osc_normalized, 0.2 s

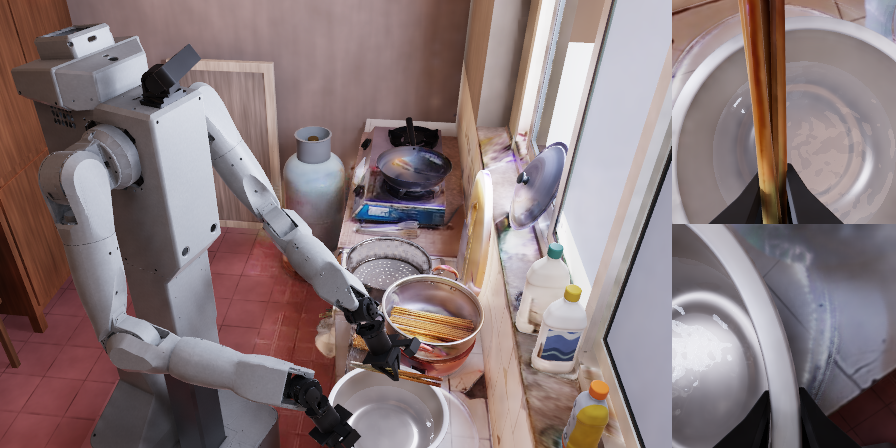R 660 -165 86, 50 11 -86, -34 -89 -31, 17. L 707 7 194, 48 1 -88, 3 -100 0, 12. Base. Head 18 54. Camera 1036 -971 1358, -37 74 -56, 89 45 0

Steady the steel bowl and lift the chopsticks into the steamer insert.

[0.000, 0.000, 0.000, 0.001, 0.000, -0.004, 0.75, -0.023, 0.162, 0.198, 0.016, -0.055, 0.021, 0.82, 0.000, 0.000, 0.000, 0.000, 0.000]
